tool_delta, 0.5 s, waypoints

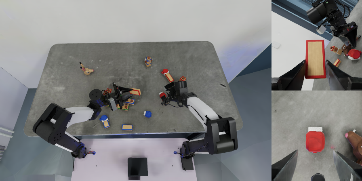R 201 855 420, -28 85 44, 84 0 54, 55. L -21 716 378, 95 -4 30, 17 88 -44, 31. Camera 918, 0 88 48, 100 0 0

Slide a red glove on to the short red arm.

R505500544500501500501 L500500500500500500469
